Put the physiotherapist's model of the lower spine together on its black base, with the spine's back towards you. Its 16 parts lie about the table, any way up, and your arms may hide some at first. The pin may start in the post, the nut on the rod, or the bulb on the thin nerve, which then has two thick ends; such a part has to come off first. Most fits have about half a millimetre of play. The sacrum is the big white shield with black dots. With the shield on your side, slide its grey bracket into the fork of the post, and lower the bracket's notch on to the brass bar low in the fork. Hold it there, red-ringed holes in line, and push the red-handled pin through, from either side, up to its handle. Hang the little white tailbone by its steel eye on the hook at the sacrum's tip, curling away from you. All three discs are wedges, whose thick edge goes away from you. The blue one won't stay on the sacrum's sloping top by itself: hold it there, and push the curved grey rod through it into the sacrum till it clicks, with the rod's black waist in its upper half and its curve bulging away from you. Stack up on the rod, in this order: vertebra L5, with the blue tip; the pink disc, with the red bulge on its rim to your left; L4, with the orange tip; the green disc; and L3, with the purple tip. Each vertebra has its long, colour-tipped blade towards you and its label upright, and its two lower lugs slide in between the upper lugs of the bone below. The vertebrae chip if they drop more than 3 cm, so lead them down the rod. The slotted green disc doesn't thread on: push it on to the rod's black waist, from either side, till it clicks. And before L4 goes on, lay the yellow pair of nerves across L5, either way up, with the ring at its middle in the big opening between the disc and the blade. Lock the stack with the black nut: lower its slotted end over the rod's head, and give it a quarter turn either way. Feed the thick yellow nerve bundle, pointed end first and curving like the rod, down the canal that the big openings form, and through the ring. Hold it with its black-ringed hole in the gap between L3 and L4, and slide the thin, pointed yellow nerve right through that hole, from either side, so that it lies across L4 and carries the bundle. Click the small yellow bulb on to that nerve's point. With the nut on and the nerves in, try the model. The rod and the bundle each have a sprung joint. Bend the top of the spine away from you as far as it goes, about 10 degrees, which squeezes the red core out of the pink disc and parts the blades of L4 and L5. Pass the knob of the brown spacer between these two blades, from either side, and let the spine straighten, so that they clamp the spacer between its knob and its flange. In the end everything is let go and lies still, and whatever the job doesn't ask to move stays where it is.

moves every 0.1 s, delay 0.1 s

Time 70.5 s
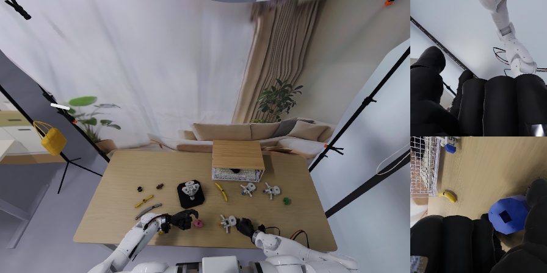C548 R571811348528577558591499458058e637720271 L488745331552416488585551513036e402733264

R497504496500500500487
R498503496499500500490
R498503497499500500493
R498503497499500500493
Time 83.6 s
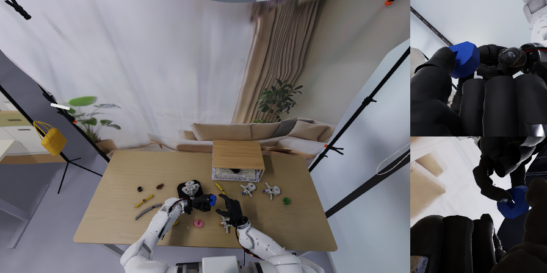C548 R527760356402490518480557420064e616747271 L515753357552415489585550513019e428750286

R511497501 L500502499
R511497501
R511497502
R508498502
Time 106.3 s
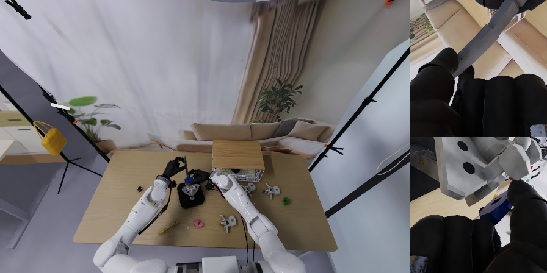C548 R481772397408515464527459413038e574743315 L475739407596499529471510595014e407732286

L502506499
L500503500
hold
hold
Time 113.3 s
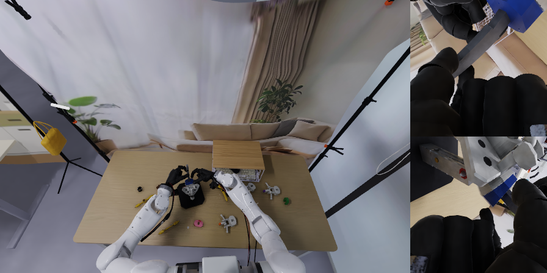C548 R489772400408515463528459413044e578742316 L477753402596499529472513595014e409736282

R509500504
R509500504
R509500504
R509500504
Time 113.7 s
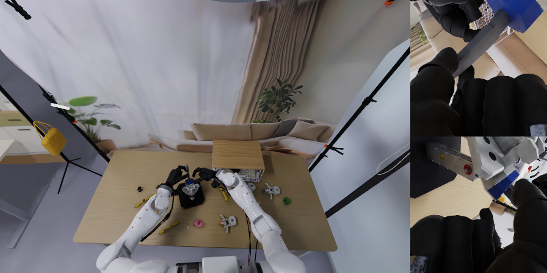C548 R491772401408515463528459413044e579742316 L477753402596499529472513595014e409736282

R508500503
R505500502
R502501501
hold
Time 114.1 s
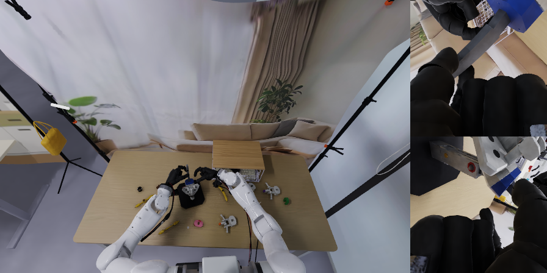C548 R493772401408515463528458413044e580742316 L477753402596499529472513595014e409736282

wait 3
L500502499499500499490
L500504499
L501508497
L501511496
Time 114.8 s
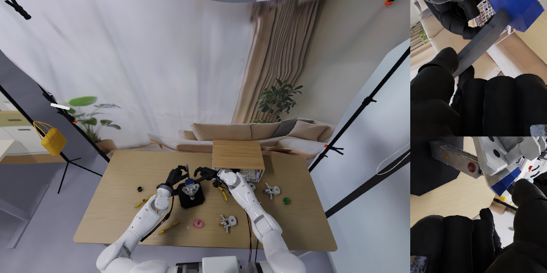C548 R493772401408515463528458413044e580742316 L477754402596498529472513595014e409736282

L501510496
L501510496
L502511496
L502511496
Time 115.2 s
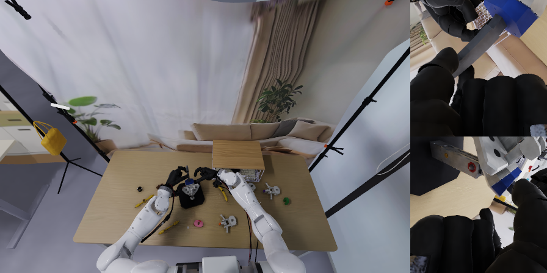C548 R493772401408515463528458413044e580742316 L477755401596498529472512595014e409737281

L502514495
L502516494
L502514495
L501509497
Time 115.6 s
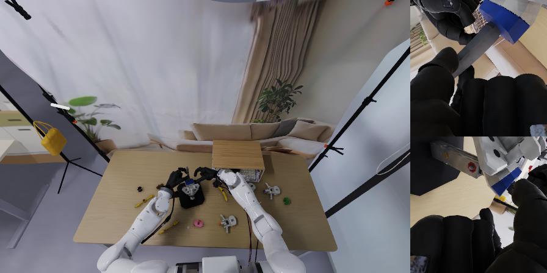C548 R493772401408515463528458413044e580742316 L477757400596498529472513595014e410737281

L501507498
L501506498
L501506498
L501506498
L501506498
L501506498
L501506498
L501505498
L501505498
L501505498
L501505498
L501505498
L501503499
L500501500
L500502500499499500514
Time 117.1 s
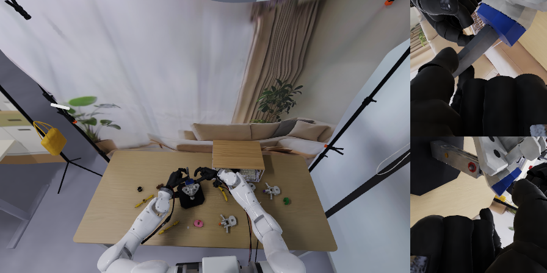C548 R493772401408515463528458413044e580742316 L477758400596498529471513595014e410738281

hold
L501502499499500500496
L501497500500500500490
L501496500
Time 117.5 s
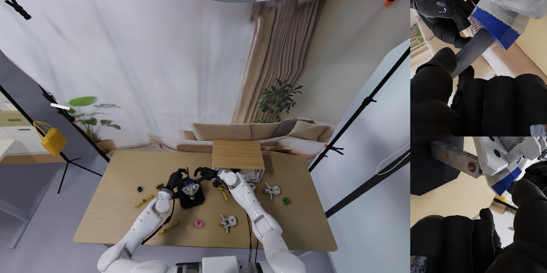C548 R493772401408515463528458413044e580742316 L477759400595499530471515594015e410738281

L501496500
L500496501
L500496501
L499499500501500499512
L498502499501500499512
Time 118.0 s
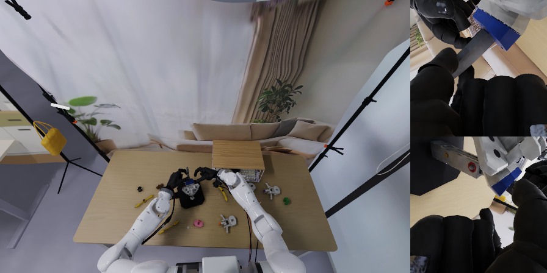C548 R493772401408515463528458413044e580742316 L478759400596499530471515595017e410738280

L492502497501500500505
L486499496
L482497497
L484496497
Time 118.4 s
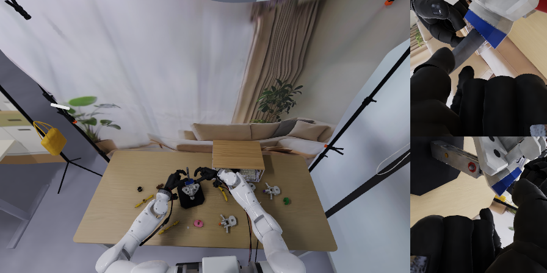C548 R493772401408515463528458413044e580742316 L473761398595499530471514595021e408737279

L487497497
L491497498
L493496498
L493496498
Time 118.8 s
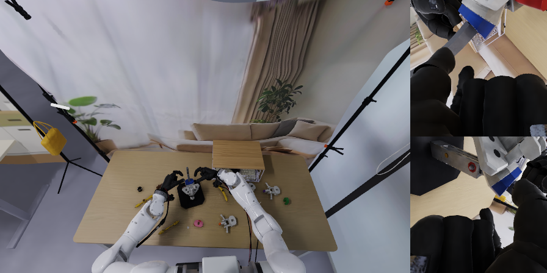C548 R493772401408515463528458413044e580742316 L469761397595499530471514595021e406735277

L493496498
L493496498
L493496499
L495496499
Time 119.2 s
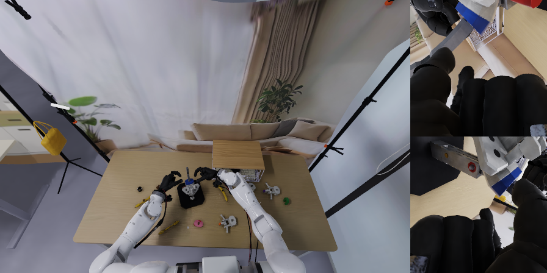C548 R493772401408515463528458413044e580742316 L466761396595499530471514595021e405734276

L498497500
L499497500
L500496501
L500496501
L500496501
L500496501
L500496501
L500497501
L500497500
L500498500
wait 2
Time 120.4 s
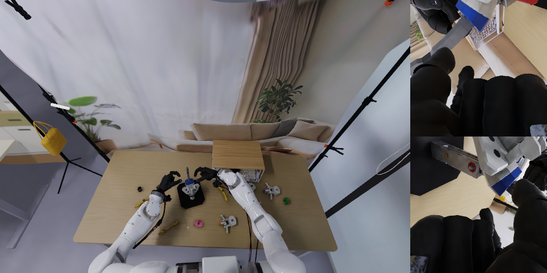C548 R493772401408515463528458413044e580741316 L465760396595498530471514595021e405734275

hold
R507502499503498496481
R513505498506497491481
R519507496508495487493
R521507495509494485500
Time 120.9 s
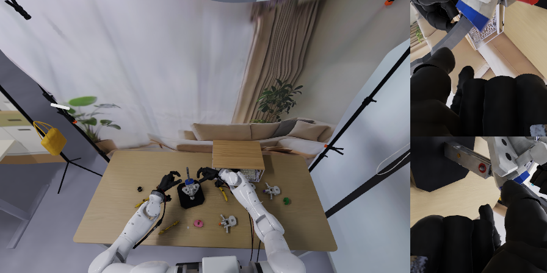C548 R498774401412528462527462411027e584740316 L465760396595498530471514595021e405734275

R523508495510494484500
R522507494510494484500
R521508494510493484500
R521508494510493485500
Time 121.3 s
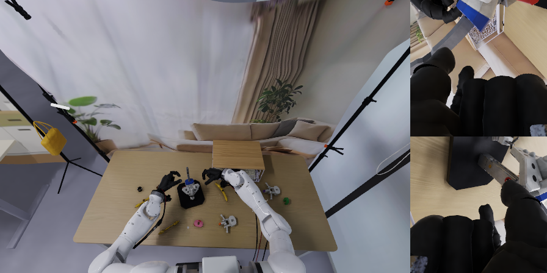C548 R508778400425553461526470408027e591738316 L465760396595498530471514595021e405734275

R522508494510493485500
R522509494510494484500
R521509494510494484500
R521508493509494484500
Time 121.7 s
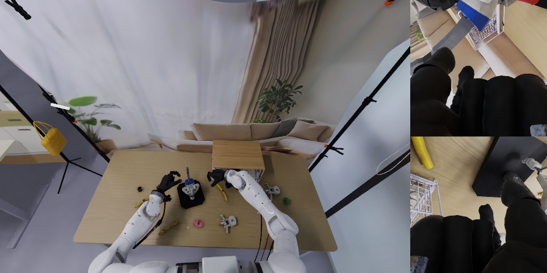C548 R518782399442574466528479406027e598736315 L465760396595498530471514595021e405734275

R522508494510493484500
R521508494510493484500
R521509493509494485500
R521509493509494485500
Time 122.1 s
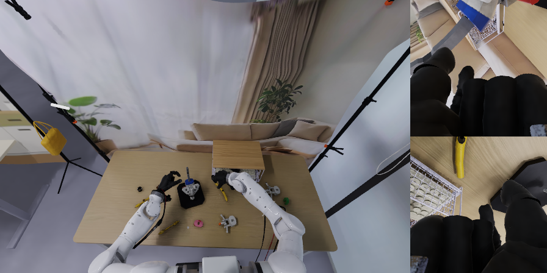C548 R528785398464590474532486406027e604733313 L465760396595498530471514595021e405734275

R522510494510494484500
R521510493510493484500
R520510493509493485500
R521510493509494485500
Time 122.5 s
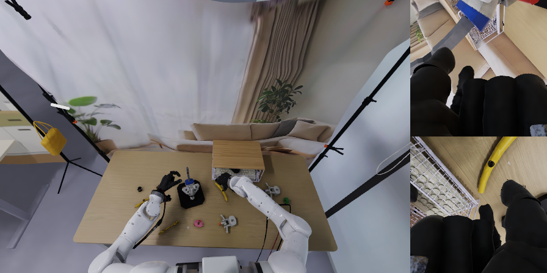C548 R538789397487598487538493408027e610731310 L465760396595498530471514595021e405734275

R521511492509494485500
R521511492509494485500
R521512492509494484500
R521512492509494484500
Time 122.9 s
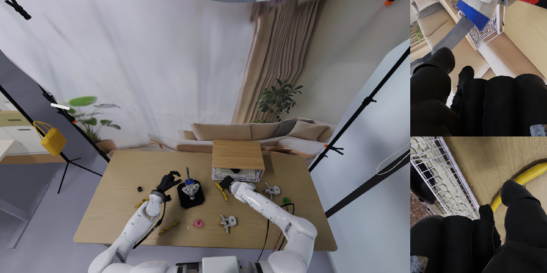C548 R548792396511599503544498410027e615730307 L465760396595498530471514595021e405734275

R520512491509494485500
R521512492509494485500
R521513491508494485500
R519512492508494486500
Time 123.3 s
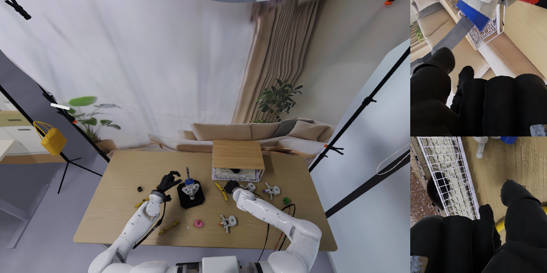C548 R558796395531593520552501414027e618729304 L465760396595498530471514595021e405734275

R512509493505496491500
R509508494503497493500
R510506496504497492500
R510507495504497493500
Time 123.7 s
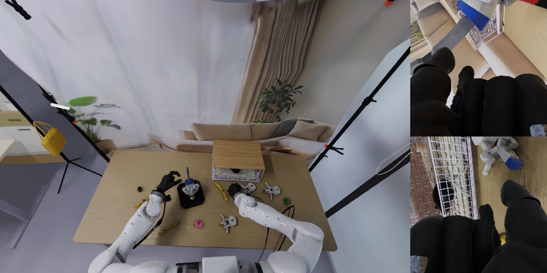C548 R563798394542586530556501417027e620729302 L465760396595498530471514595021e405734275

R508506495503498494500
R505505496502499496500
R505504497502499497500
R506504497502499496500
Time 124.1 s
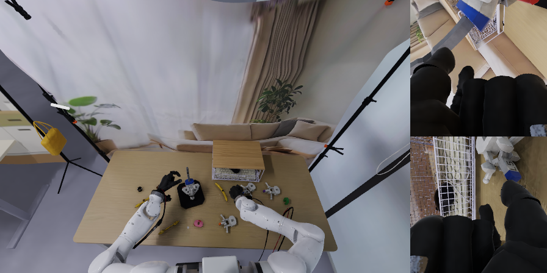C548 R566800393547581535558501419027e621729301 L465760396595498530471514595021e405734275

R507505497502499496500
R507505497502498496500
R505504498501499497500
R501503498
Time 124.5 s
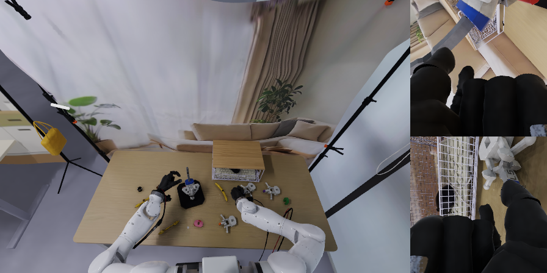C548 R569801392550578538560500420027e621729301 L465760396595498530471514595021e405734275

R499502499
R498502499
R499501499
R499501498
R499501498
R499501499
hold
R499501499
R499501499
R499501499
hold
R504509502
R510517506
